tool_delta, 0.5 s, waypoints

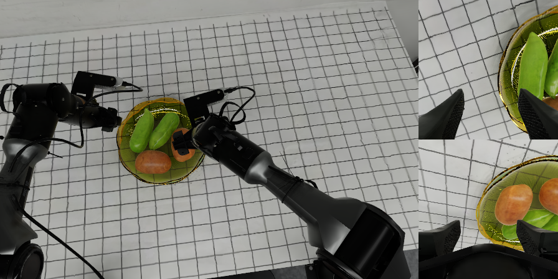R -19 632 230, -12 93 35, -94 1 -34, 82. L -262 614 263, 5 97 25, 98 0 -20, 58. Camera 751, 0 95 32, 100 0 0

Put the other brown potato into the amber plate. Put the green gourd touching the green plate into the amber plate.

R508421484494496491501 L500500500500500500501
